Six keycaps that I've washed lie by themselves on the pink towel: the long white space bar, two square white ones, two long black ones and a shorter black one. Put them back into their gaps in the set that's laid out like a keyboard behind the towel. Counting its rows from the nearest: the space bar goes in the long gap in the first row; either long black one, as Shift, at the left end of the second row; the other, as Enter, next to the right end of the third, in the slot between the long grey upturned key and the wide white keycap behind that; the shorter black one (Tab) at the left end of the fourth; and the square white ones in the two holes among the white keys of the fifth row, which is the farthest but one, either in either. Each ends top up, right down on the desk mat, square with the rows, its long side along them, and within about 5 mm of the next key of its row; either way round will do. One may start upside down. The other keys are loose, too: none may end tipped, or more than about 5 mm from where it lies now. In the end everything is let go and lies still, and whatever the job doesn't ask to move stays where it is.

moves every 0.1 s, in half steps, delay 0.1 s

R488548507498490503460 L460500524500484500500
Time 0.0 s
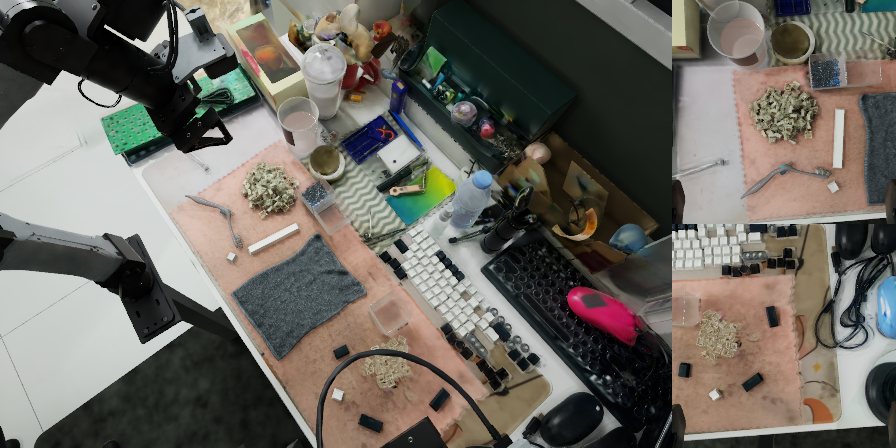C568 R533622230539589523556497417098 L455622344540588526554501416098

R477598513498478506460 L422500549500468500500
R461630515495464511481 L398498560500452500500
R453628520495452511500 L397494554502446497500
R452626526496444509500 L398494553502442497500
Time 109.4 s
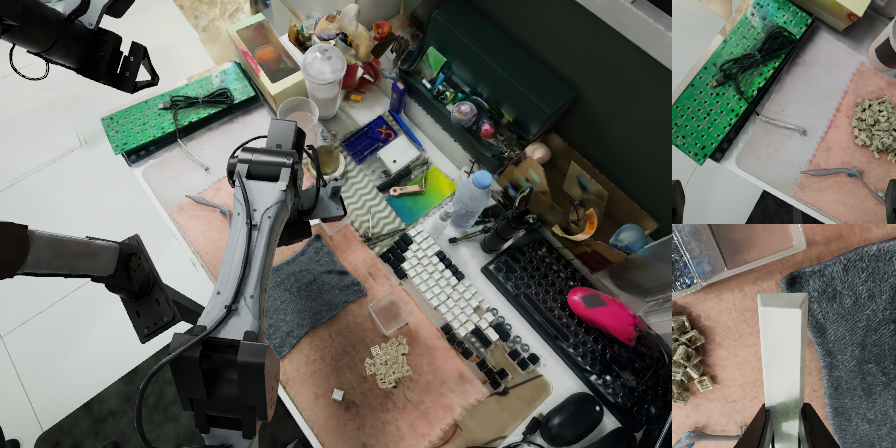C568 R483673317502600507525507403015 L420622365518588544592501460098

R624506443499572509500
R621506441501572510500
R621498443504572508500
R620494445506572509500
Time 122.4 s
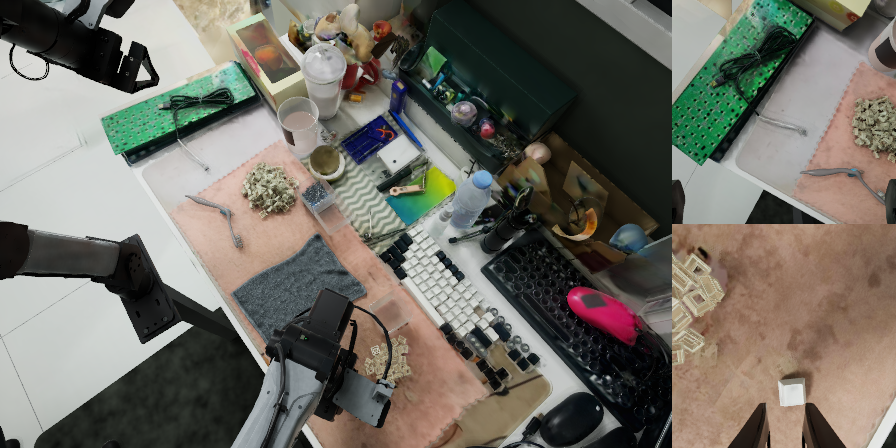C568 R503686248527594478460490409018 L420622365518588544592501460098

R500502493
R499502494
R499502494
R499502494
R499502494
R499502494
R499502494
R497502493
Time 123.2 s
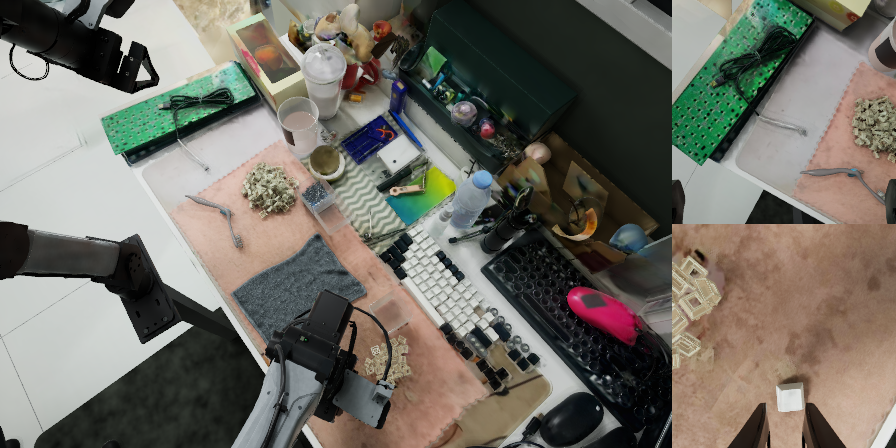C568 R503686247528593477460490409018 L420622365518588544592501460098

hold
hold
hold
R501496503
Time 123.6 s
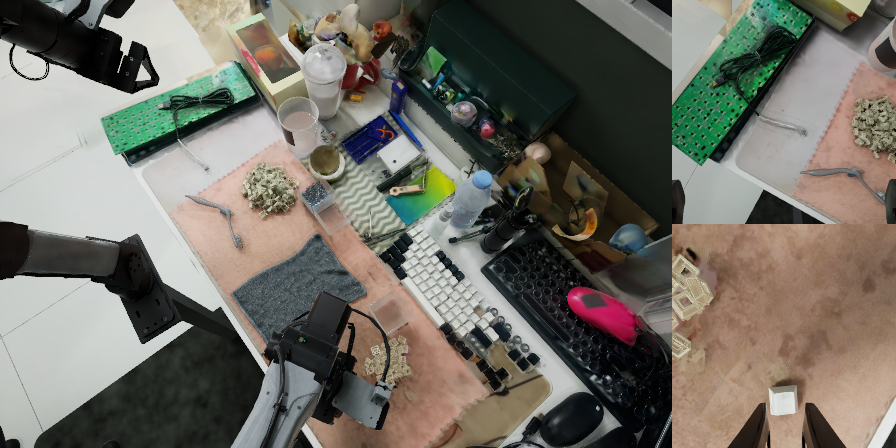C568 R503687246529593476461489409018 L420622365518588544592501460098

R501496503
R501496503
R501496503
R501496503
R501496503
R500496500
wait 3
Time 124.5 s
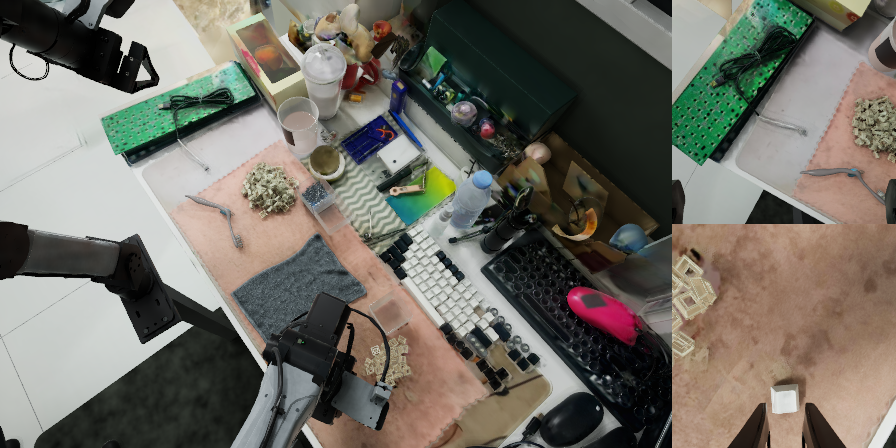C568 R503686247529593477461490408018 L420622365518588544592501460098

hold
R500510500503498499517
R499520502504496498517
R497516498501496498508
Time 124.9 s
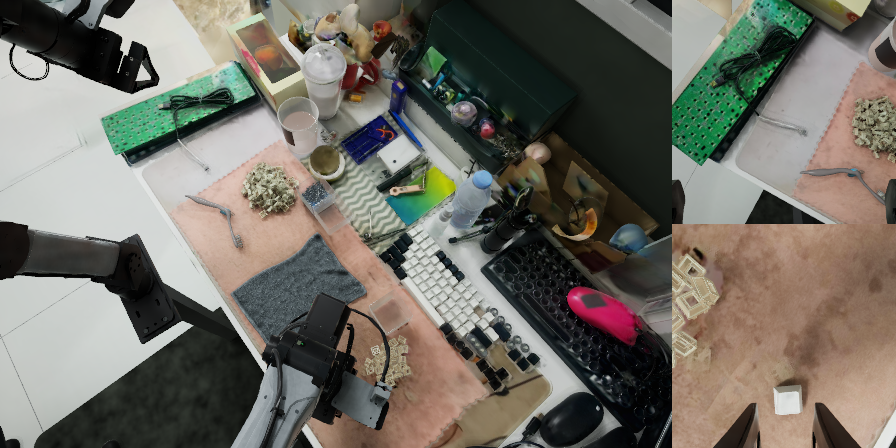C568 R503687247530593479461492408031 L420622365518588544592501460098

R498516496
R498516499501496498500
R498518499
R498518496500494500500
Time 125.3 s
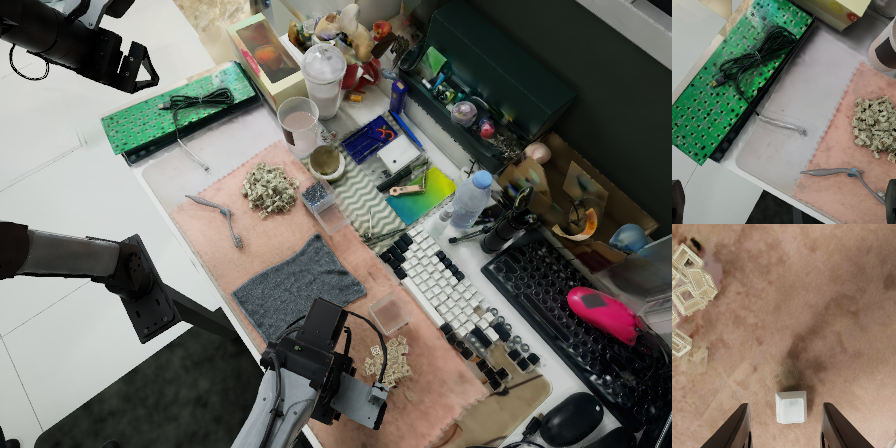C568 R503690247531593481463493407035 L420622365518588544592501460098

R497518498
R498518496500494500500
R497514498
R498508496
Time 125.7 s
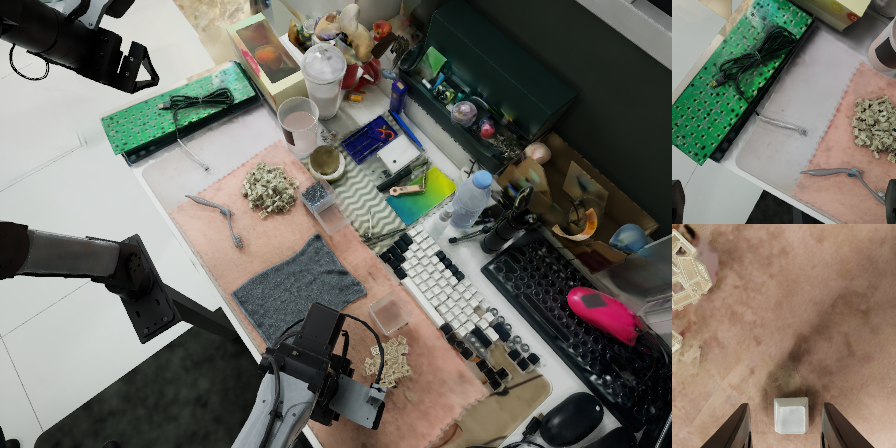C568 R503693247532593483465495406035 L420622365518588544592501460098

hold
hold
hold
R500502500498500499495
R500502500498500499495
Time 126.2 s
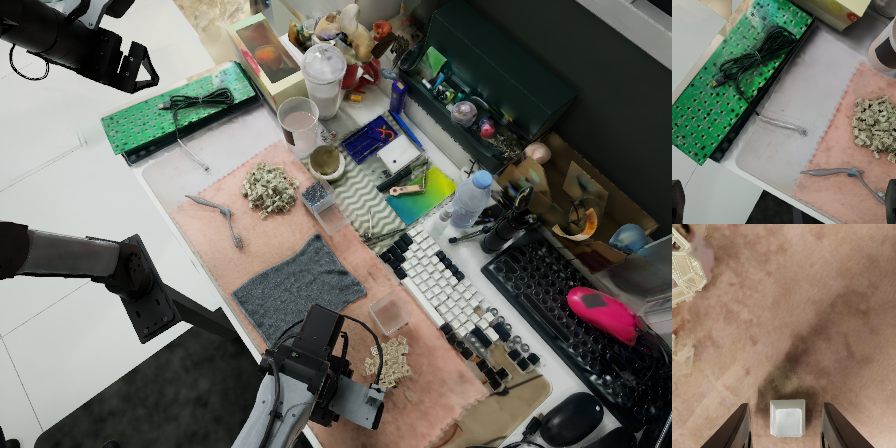C568 R503693246532593483466494406034 L420622365518588544592501460098

R500502500500500500493
R500502500500502500493
R500502500499502502493
R500502500499502502493
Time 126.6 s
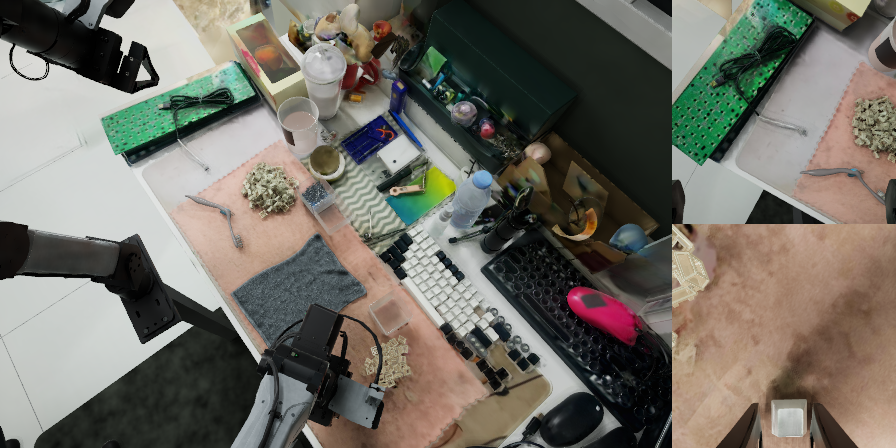C568 R503693247533593483467495406024 L420622365518588544592501460098

R500502500499500502493
R500502500499502502493
R500502500499502502493
hold
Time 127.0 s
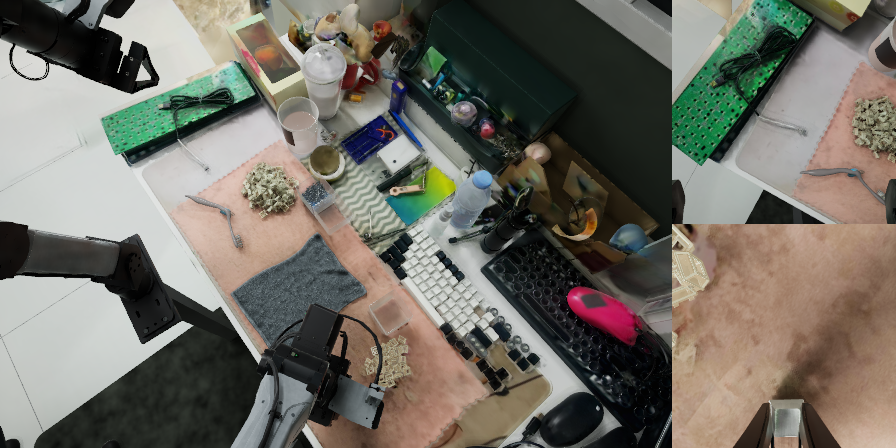C568 R503693247533593483467495406014 L420622365518588544592501460098

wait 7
R502486508507500497500
R505472515515500495500
R507456522523500491500
R510442525529500488500
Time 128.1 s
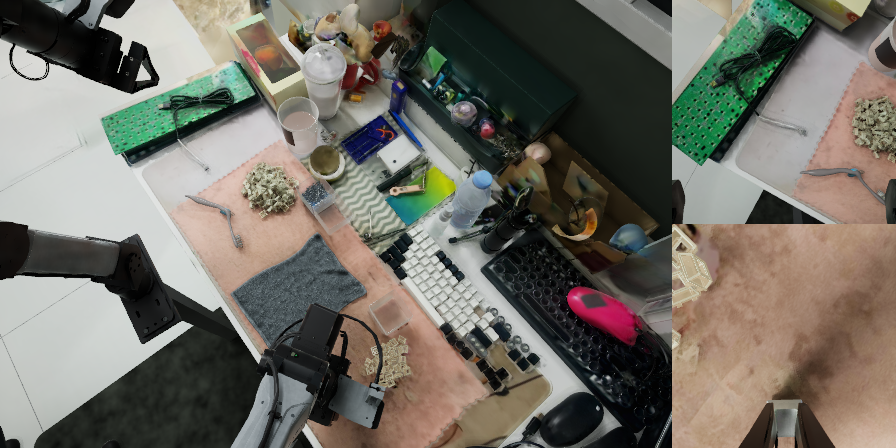C568 R503692247534593485467497406012 L420622365518588544592501460098

R507444522528500490500
R506452516523500491500
R503468509516500494500
R501480506509500497500
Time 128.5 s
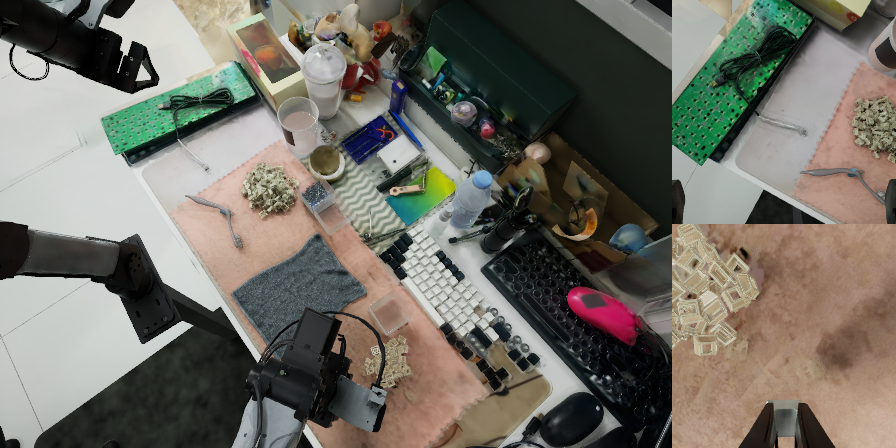C568 R504685250538592496467510406012 L420622365518588544592501460098

R501486503507500497500
R501488503
R501488503
R501488503
R501488503
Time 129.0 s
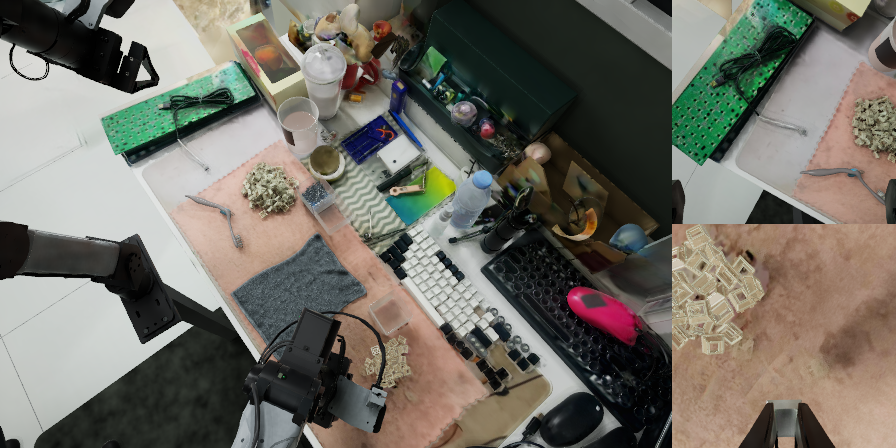C568 R504684250539592497467511406012 L420622365518588544592501460098

R502492501
hold
hold
hold
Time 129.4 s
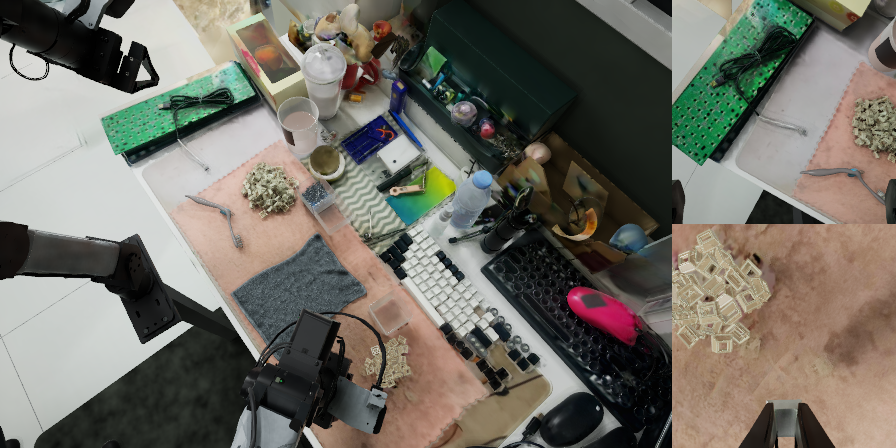C568 R504683251539592499467514407012 L420622365518588544592501460098

hold
R524460511497488501500
R547422524494476501500
R588422551493458500500
R615448566490444501500
R623490564480434506500
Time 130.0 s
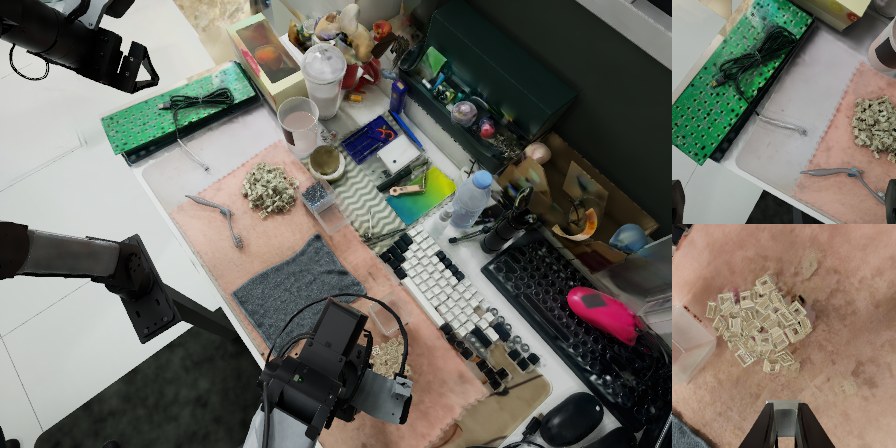C568 R515672256541591503474515404012 L420622365518588544592501460098

R624506570478428505500
R625508575481424504500
R627508577482424502500
R630508576484424499500
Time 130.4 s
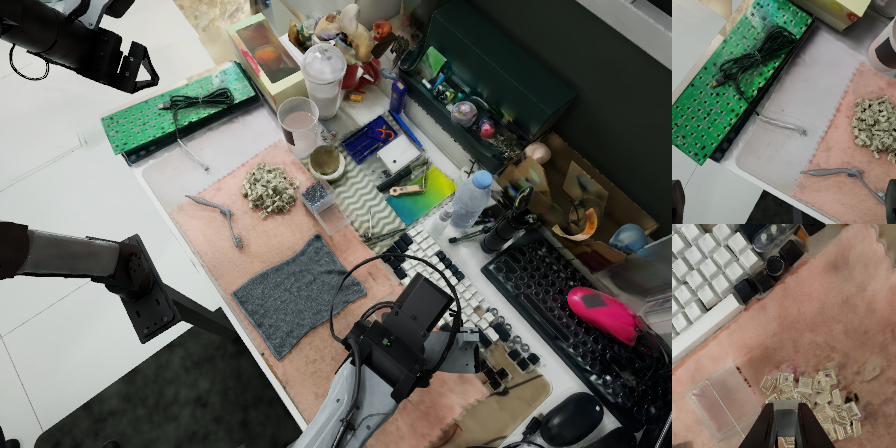C568 R537671266539592506502505400012 L420622365518588544592501460098

R630508576486426500500
R626522574486426500500
R621538570484426499500
R591572555486432500500
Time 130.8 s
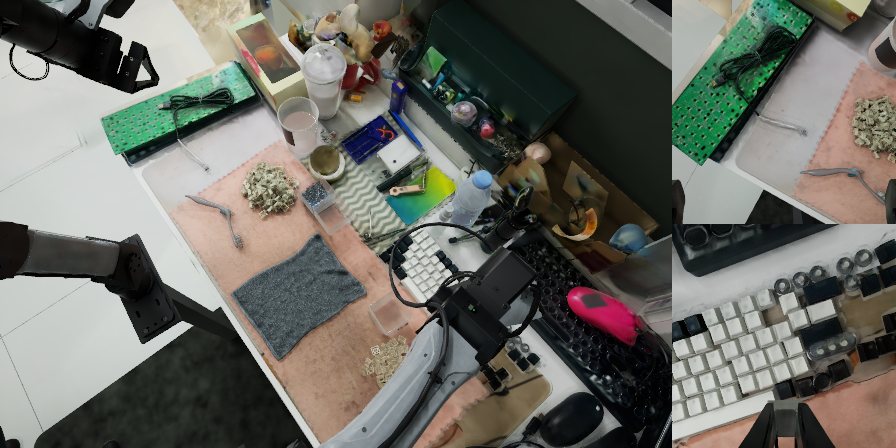C568 R561671278539591512534498406012 L420622365518588544592501460098

R563596542488440499500
R532592528492458502500
R514576519495472504500
R506546513499484504500
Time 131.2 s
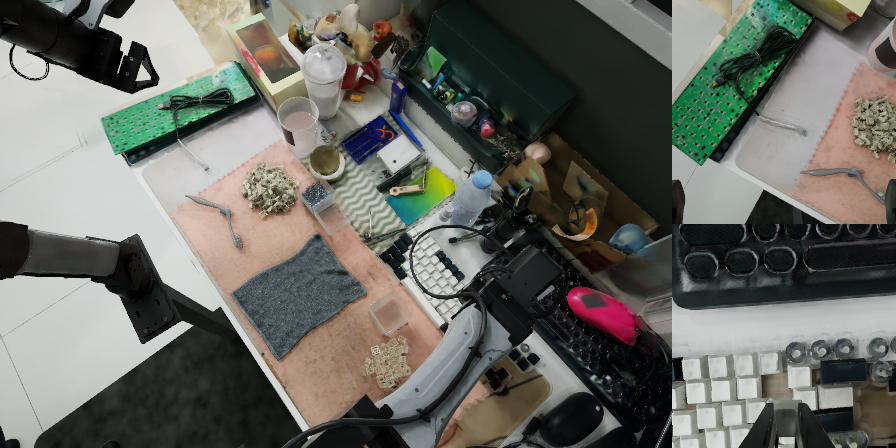C568 R572683284537592516555492417012 L420622365518588544592501460098

R502530508499490504500
R498528503499492504500
R499528502501494506500
R497530501500496507500
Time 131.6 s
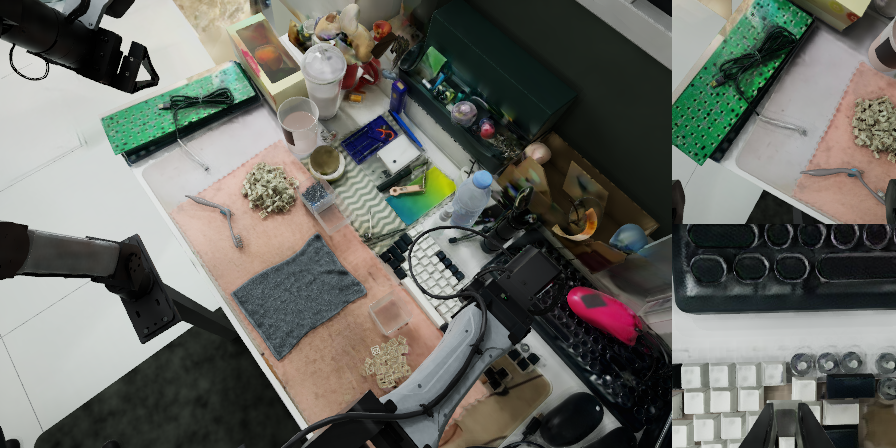C568 R572684285537591517558491419012 L420622365518588544592501460098

R496532499499496509500
R496530499500496507500
R496530499498496506500
R496530499498496506500
R496530499498496506500
R494532498499496509500
R494532498499496509500
R496530499498496506500
R497530498498496506500
R497530498497496508500
R494530498497496508500
R496530499500496507500
R496530499500496507500
R497530498498496506500
R495532497497496508500
R495530497497498508500
R497530498500498507500
R496530499500498507500
R494532498499496509500
R495532497497498508500
R496536499499496509500
R496542499499496512500
R493548500499496512500
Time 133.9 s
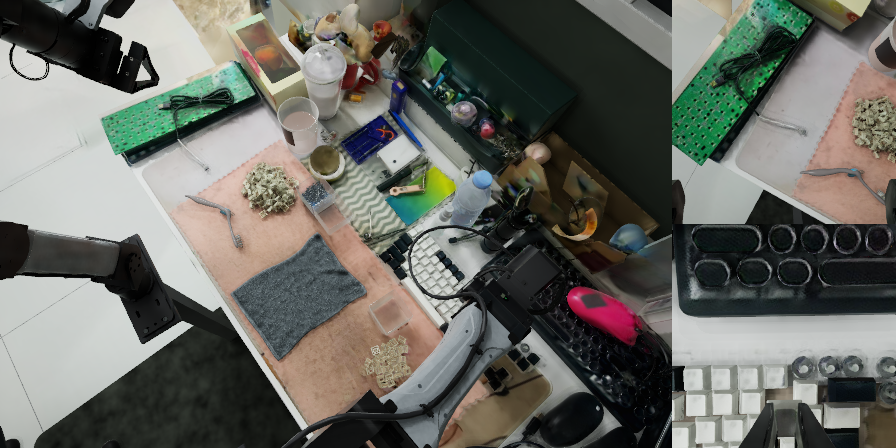C568 R573684285538591518559491420012 L420622365518588544592501460098

R494552501501496513500
R494546501499496512500
R496542499499496512500
R496536499499496509500
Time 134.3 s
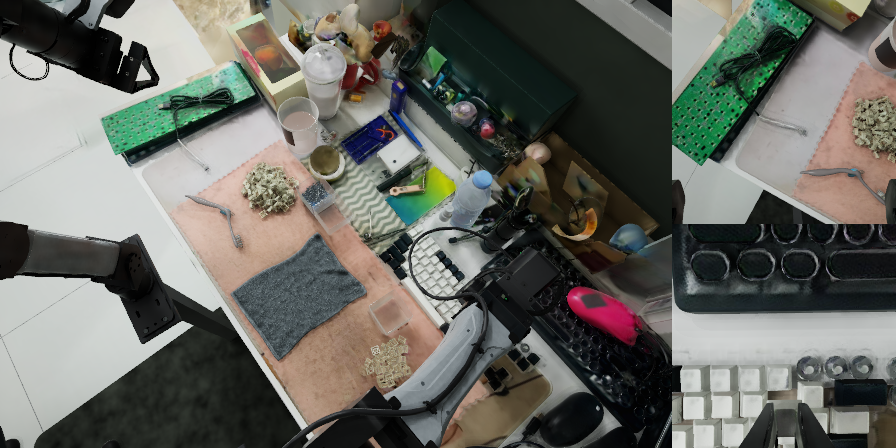C568 R572687285535592518560493420012 L420622365518588544592501460098

R497530501500496507500
R497528501500496507500
R497528501500496507500
R497528501500496507500
R497528501500496507500
R497528501500496507500
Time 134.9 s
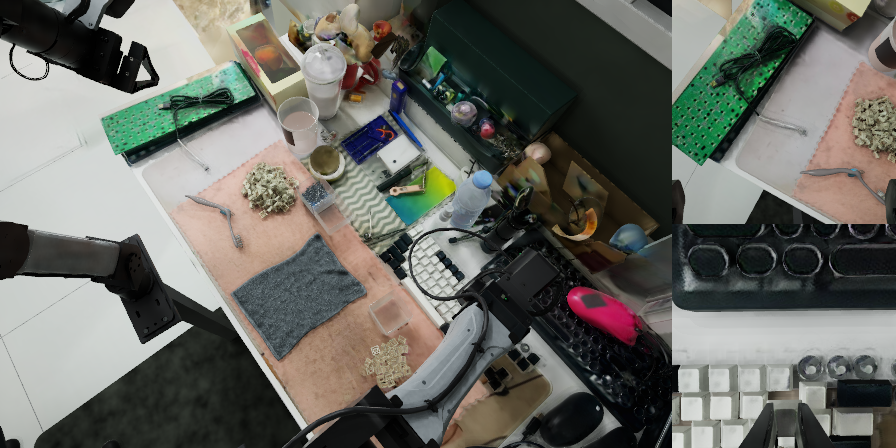C568 R572688285535592518560493420012 L420622365518588544592501460098

R498526499500498507500
R499516502
R501504503
R501496503
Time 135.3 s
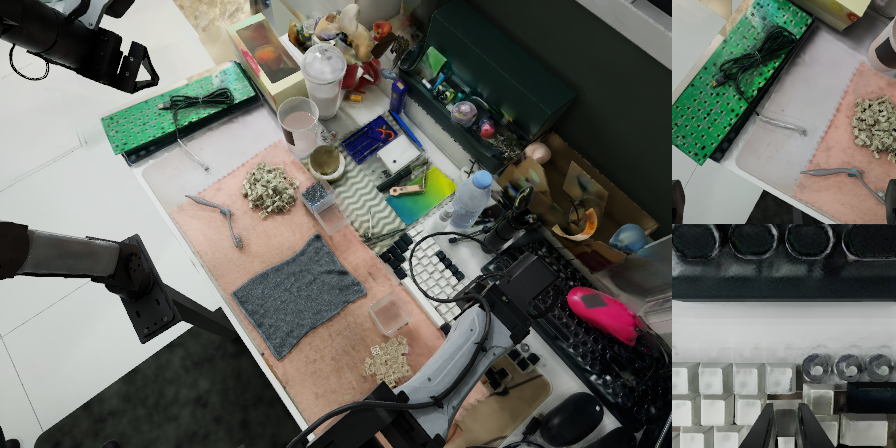C568 R572692285531593518561495421012 L420622365518588544592501460098

R501496503
R501496503
R502496501
R502496501
R502496501
R502496501
R502496501
R502496501
R502496501
R502496501
R502496501
R502496501
R502496501
R502502501
R500510500497500501500
R499516497
R499516497
R498516496
R498516496
R498516496
R498516496
R498516496
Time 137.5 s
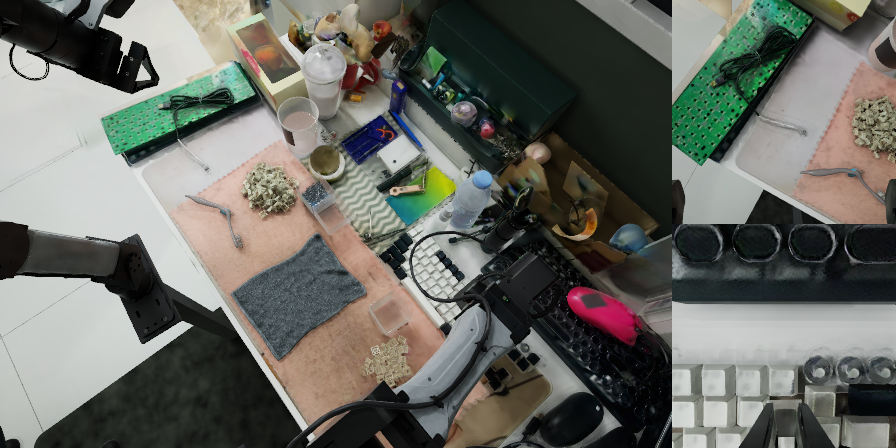C568 R572691285531593519561495421012 L420622365518588544592501460098

R496516495
R495512497
R495510497
R495508497
